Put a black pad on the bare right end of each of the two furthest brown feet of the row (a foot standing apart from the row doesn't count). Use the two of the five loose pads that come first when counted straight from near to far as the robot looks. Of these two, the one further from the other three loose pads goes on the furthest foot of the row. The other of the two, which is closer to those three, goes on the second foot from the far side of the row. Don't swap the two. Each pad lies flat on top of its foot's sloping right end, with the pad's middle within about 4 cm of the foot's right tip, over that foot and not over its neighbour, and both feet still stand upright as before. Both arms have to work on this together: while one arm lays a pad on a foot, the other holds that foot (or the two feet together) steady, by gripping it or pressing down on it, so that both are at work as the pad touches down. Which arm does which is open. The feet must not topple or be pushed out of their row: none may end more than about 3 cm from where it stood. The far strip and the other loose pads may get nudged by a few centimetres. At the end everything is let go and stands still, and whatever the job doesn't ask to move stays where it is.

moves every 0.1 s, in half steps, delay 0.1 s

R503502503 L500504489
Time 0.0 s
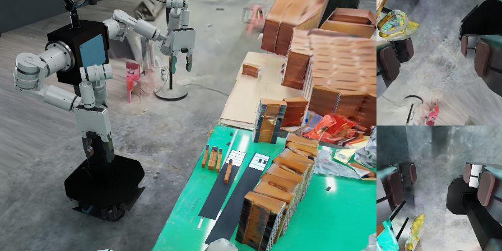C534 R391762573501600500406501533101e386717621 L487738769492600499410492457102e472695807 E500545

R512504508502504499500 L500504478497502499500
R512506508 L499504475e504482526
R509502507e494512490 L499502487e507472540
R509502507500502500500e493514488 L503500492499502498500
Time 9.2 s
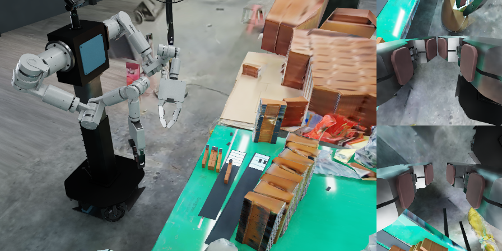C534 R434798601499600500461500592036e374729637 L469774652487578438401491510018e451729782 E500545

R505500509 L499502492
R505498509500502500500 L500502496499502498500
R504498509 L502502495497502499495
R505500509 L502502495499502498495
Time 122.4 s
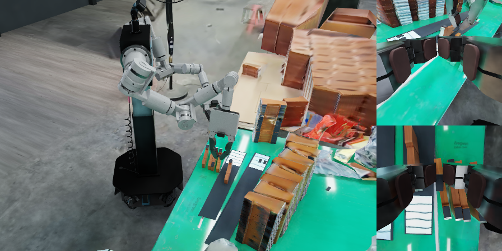C534 R544801617490597476407500538018e494746656 L550787673527547416407491465013e467761824 E500545

R497506486498494500500 L490506475494498500500
R497506488500494500500 L488508475496498500500
R497506488500494500500 L486506473494500500500
R497504486500494500500 L490508475494500500500
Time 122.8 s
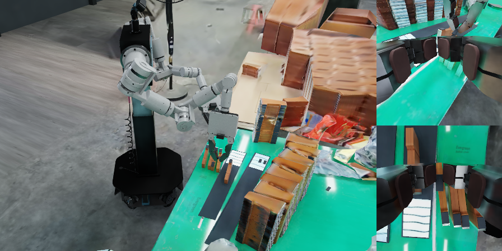C534 R543802614491596475406500533018e493748655 L548788668528543414407491465013e463763821 E500545

R497504486 L490508475494498500500
R497506488500496500500e494502506 L488506475494498500500
R497506488500494500500e491502507 L488506475
R496504494500494500500 L492508475496500500500
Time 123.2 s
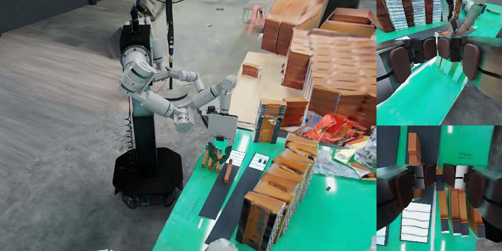C534 R543803610492596474404500530018e492749654 L546790663529539413407490464013e459765818 E500545

R499502492 L494506473
R499504492500498500500 L496508474496498500500
R497504492500496500500 L496506472
R497502492 L494508473496500500500
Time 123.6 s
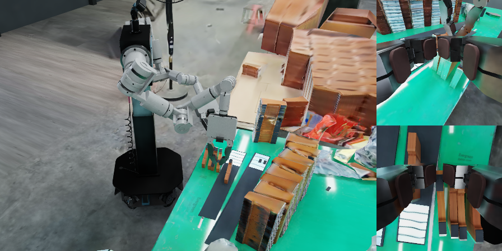C534 R542804609493596474404500527018e490750653 L545791657530536412407489464013e457765815 E500545

R499502492500496500500 L494506473
R499502492 L496508474496500498500
R498504494500498500500 L496506474
R500502496 L498510476
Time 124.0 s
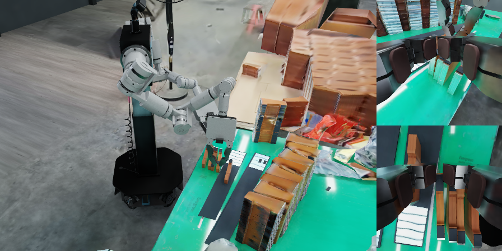C534 R542805608493596474403500524018e490751653 L544793651531534411407490464013e455765811 E500545

L502508476
Re499496512 L504506478498498500500
Re499496512 L504506478
L502506480
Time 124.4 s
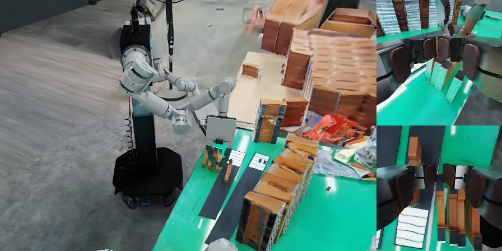C534 R542805607494596474403500524018e489751653 L544795646531533411407490464013e455763807 E500545

L501504484
L501504486
L503504486e512490495
L503502488e512492497
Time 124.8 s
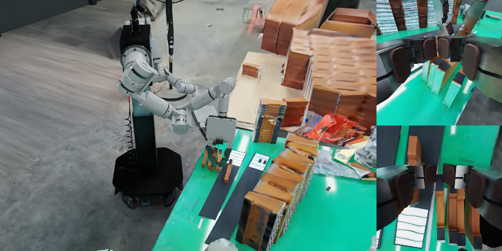C534 R542805607494596474403500524018e489751653 L544796643531533411407489464013e456762804 E500545

L501502490
L501502490
L501502492
L503502492
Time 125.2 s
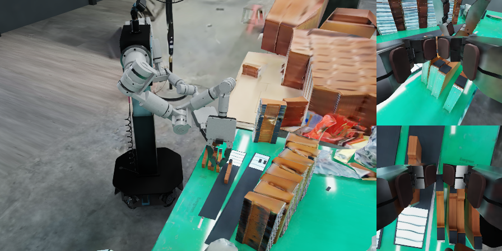C534 R542805607494596474403500524018e489751653 L545797641531533411407489464013e458761803 E500545

L503502492
L502502494
L500500494
L500500494
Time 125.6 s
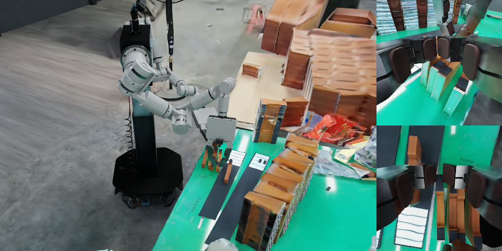C534 R542805607494596474403500524018e489751653 L545797639531533411407489464013e460760803 E500545

L502502496
L502500496
L500500496
L500500496
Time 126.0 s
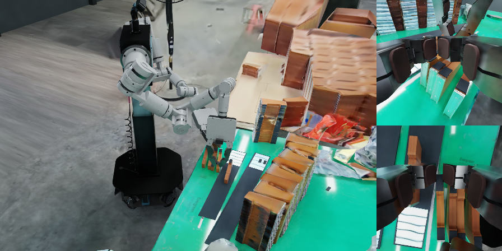C534 R542805607494596474403500524018e489751653 L545798638531533411407489464013e461759803 E500545

L500500496
L502500496
L502502496
L500500496
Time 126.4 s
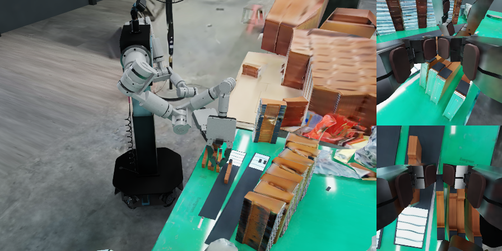C534 R542805607494596474403500524018e489751653 L546798637531533411407489464013e463758803 E500545

L500500496
L500502494
hold
hold
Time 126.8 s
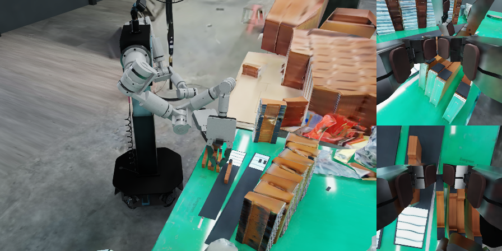C534 R542805607494596474403500524018e489751653 L546798636531533411407489464013e464757803 E500545

hold
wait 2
R500500500 L500502500
R500500500 L502504500498500500500
R498502500 L500506500
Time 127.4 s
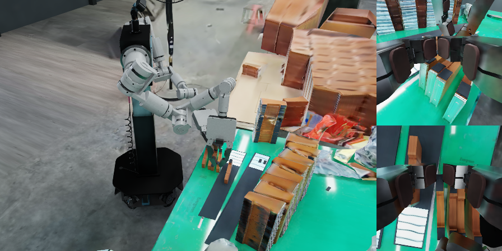C534 R542805607494596474403500524018e489751653 L546798636531532411407489464013e464757803 E500545

R500502502 L500508500
L500508498
hold
R500500500 L500502500
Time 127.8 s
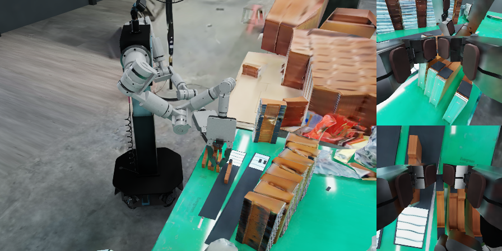C534 R542806607494596474403500524018e489751653 L546800636531532411408489464013e465756803 E500545

R500502500 L500502500
R500502500 L500504500
hold
R498502500 L500504500
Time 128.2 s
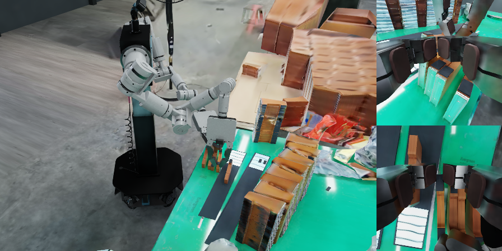C534 R542806607494596474403500524018e489751653 L546801636531532411408489464013e465756803 E500545

R498504500
L500504500
R500502500 L500502500
R500504502 L500504500
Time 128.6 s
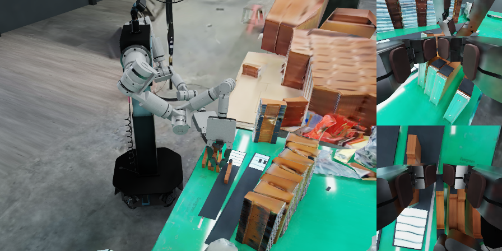C534 R542807607494596474403500524018e489752653 L546802636531532411408489464013e465756803 E500545

hold
R500502500 L500504502
R500502500 L500504502
R500502500
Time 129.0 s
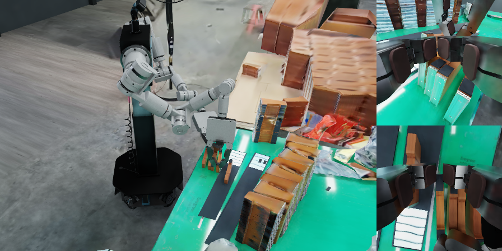C534 R542807607494596474403500524018e488752654 L546802635531531410407489464013e465756803 E500545

hold
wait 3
L500502500
R500502500 L500504500
R500504500
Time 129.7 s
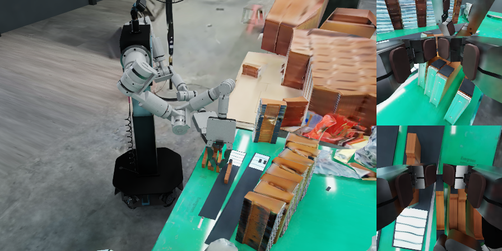C534 R542808607494596474403500524018e488752654 L546802635531531410407490464013e466756803 E500545

hold
hold
R500502500
R500504500
hold
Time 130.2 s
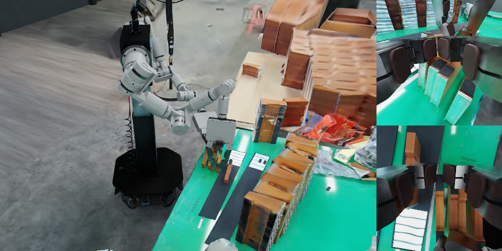C534 R542809607494596474403500524018e488753654 L546802635532531410407490464013e466756803 E500545

R500502500
hold
hold
hold
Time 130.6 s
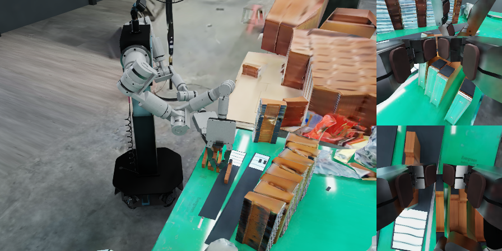C534 R542809607494596474403500524018e487753654 L546802635532531410407490464013e466756803 E500545

hold
R500498500
hold
R500496500
hold
R500496500502500500506
R500496500502500500506
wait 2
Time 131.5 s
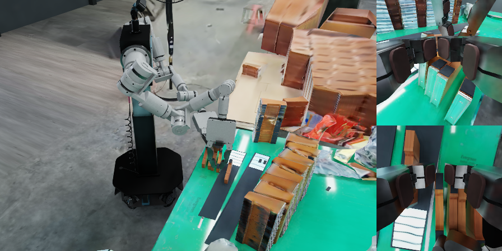C534 R542809607494597475403500524024e488752654 L546802635532531410407490464013e466756803 E500545

R500498500500500500507
R500496500500500500508
hold
hold
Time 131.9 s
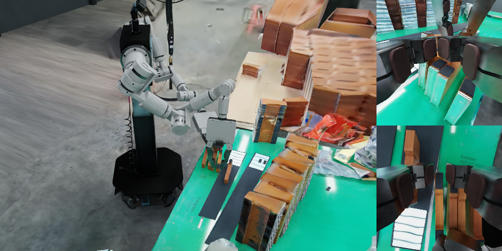C534 R542809608494597475403500524032e488752654 L546802635532531410407490464013e466756803 E500545

hold
hold
hold
hold
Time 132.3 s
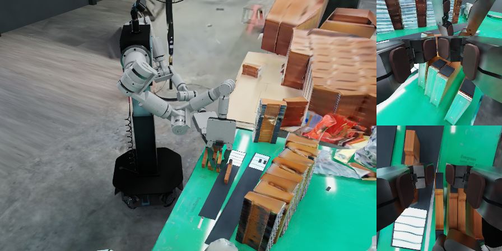C534 R542809608494597475403500524031e488752654 L546802635532531410407490464013e466756803 E500545

hold
hold
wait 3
R500494502 L500488500
R500486502 L500474500
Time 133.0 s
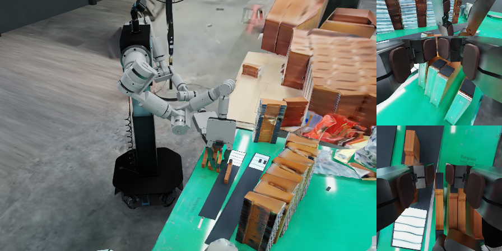C534 R542808608494597475403500524031e488752654 L546802635531531410407490464013e466756803 E500545

R500486500 L500474498
R500486500 L500476504
R500484500 L499474512
R502484498 L499474514
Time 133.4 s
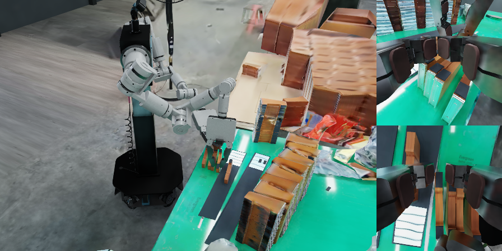C534 R541806608493597475403499524031e489751654 L545798636531532410407490464013e464757803 E500545

R502484500 L499472512e478514502
R502484498500500500514 L496482520e473518506
R502486498500500500514 L498490526
R504486498 L496490526
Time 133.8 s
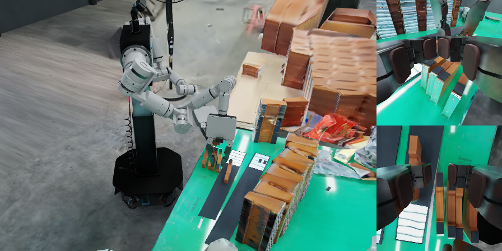C534 R542803608493597475403499524043e491750653 L545793639531532410407490464013e461759806 E500545

R504486498 L496492528
R502486498 L496492528
R502486498 L496492528e479516514
R504486498 L496492528e475516512
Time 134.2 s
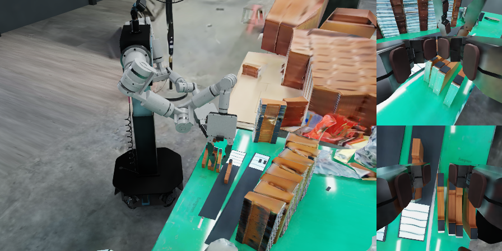C534 R542800607494597475403500524045e493748653 L544792645531532410407490464013e460762811 E500545

R504490498 L499492518
R502490498500500500519 L499492516
R502490498500500500519 L496494520
R504490498500500500505 L496494522
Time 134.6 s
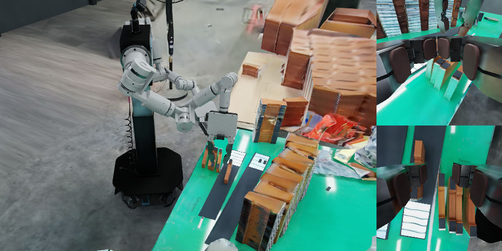C534 R543798607494597475403500524061e494747653 L543791650531532410407489464013e457764813 E500545

R504490498 L496494520
R502492498 L499494518e483508507
R502492498 L497494516e482508503
R502492498 L497494512
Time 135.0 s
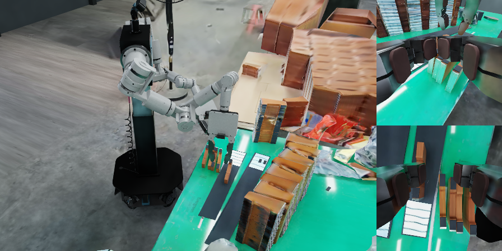C534 R543796607494597475403500524063e496746652 L542791654531532411407490464013e455766816 E500545

R502494498 L499496512
R502494498 L499496512
R502494498 L499496510
R502494498 L499496510
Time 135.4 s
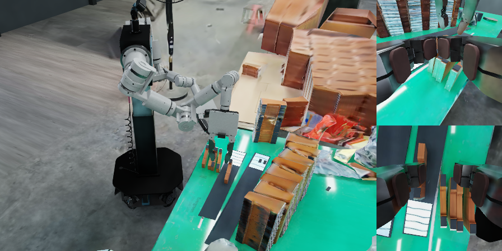C534 R544795607494597475403500524063e496745652 L542789656531532410407489464013e454767817 E500545

R502496498 L499496508
R502496500500500500508 L500496506e488504497
R500496500500500500508 L500496506e486504497
R500496500 L500496506
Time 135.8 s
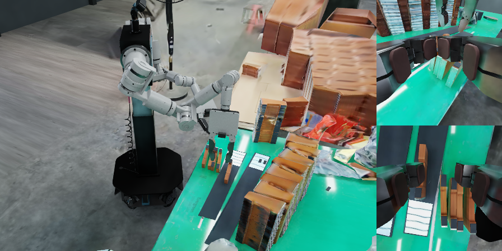C534 R544794606494597475403500524069e497744652 L541790659531532411407489464013e453768818 E500545

R502496498 L500496506
R502496498 L500498506
L500498506
L500496504
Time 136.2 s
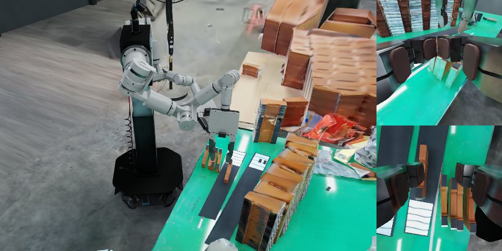C534 R544793606494597475403500524070e497744652 L541789659531532410407489464013e452768819 E500545

R500498500 L500496504
R500496500 L500498504
R502496500 L500498504
L500496506
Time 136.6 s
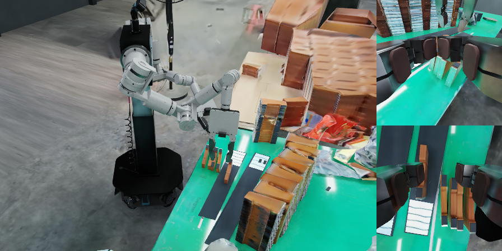C534 R544793606494597475403500524070e498744651 L541788660531532410407489464013e452768819 E500545

R500498498 L500496506
R500496498 L500498504
R502496500 L500496504e490502495
L502496504e490502495
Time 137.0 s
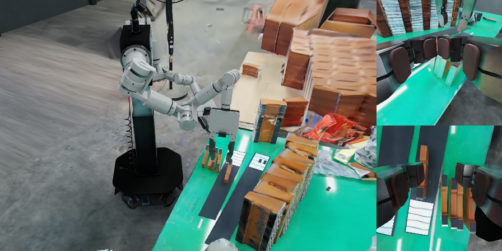C534 R545793606494597475403500524070e498743651 L541789661531532411407490464013e452768820 E500545

hold
hold
hold
hold
L500500500498500500540
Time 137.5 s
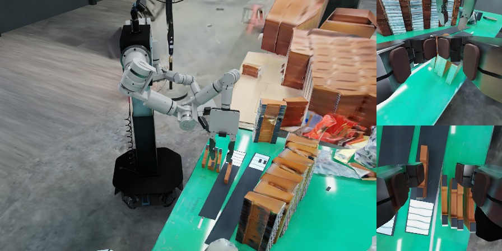C534 R545793606494597475403500524070e498743651 L541789662531532411407489464013e451769820 E500545

L500500500498500500540
L500500500500500500530
L500498500500500500518
L500500500500500500505
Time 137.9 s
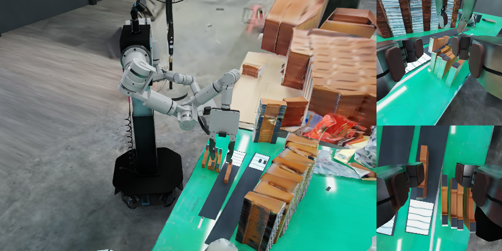C534 R545793606494597475403500524070e498743651 L541787661531531410407489464068e450769820 E500545

hold
hold
hold
hold
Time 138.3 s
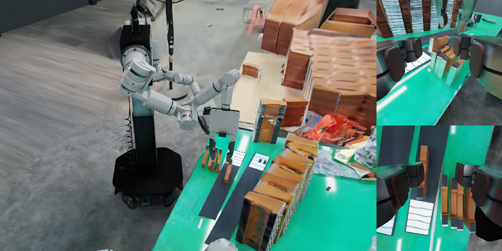C534 R545793606494597475403500524070e498743651 L541787661531531410407489464070e450769820 E500545

hold
hold
hold
hold
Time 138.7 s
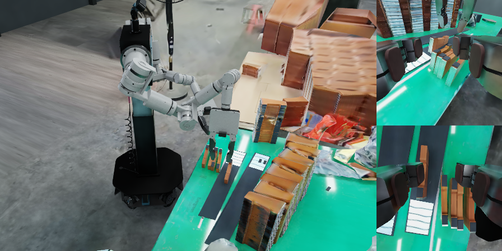C534 R545793606494597475403500524070e498743651 L541787661531531410407489464070e450769820 E500545

hold
hold
hold
hold
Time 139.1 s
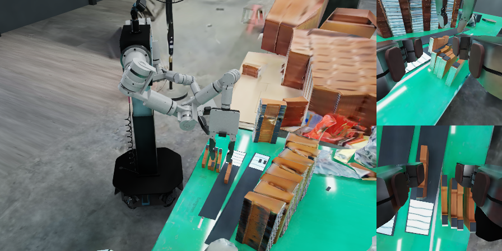C534 R545793606494597475403500524070e498743651 L541788661531531410407489464070e450769820 E500545

hold
hold
hold
hold
